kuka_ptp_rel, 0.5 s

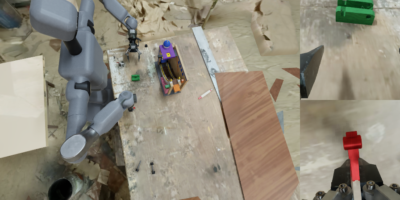R joints 99 17 -141 135 -14 40 -62, 257 -277 38, -2 3 -100, -4 100 3, 11. L joints -54 -10 113 -116 -59 -6 48, 296 124 62, -2 -85 -52, -100 -3 9, 82. Camera 379 -507 1088, 3 26 -96, 100 -8 1

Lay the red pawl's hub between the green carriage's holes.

R: PTP_REL {A1 -4.61, A2 7.74, A3 3.32, A4 1.15, A5 -22.94, A6 5.64, A7 22.42}
R: GRIP(0.0)
L: PTP_REL {A1 0.02, A2 -0.04, A3 0.07, A4 0.04, A5 -0.11, A6 -0.03, A7 0.01}
L: GRIP(83.1)
